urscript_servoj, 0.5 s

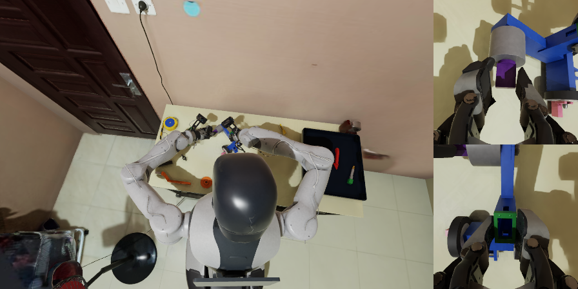R joints 6 -57 -14 -95 3 24 42, 498 -32 98, 40 35 -85, 64 -77 -2, 24. L joints 17 -46 1 -79 -2 -19 -13, 531 85 76, 41 -77 -48, -69 -61 39, 24. Camera 26 56 1227, 34 1 -94, -1 -100 -1
servoj([0.1120, -1.0025, -0.2418, -1.6624, 0.0576, 0.4177, 0.7378]) # right
rq_move(204) # right
servoj([0.3028, -0.8022, 0.0209, -1.3714, -0.0407, -0.3357, -0.2242]) # left
rq_move(204) # left

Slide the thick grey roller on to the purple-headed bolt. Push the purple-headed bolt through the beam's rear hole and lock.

rq_move(255) # right
servoj([0.3049, -0.7515, 0.0408, -1.5734, 0.3138, -0.0564, -0.1479]) # left
rq_move(255) # left
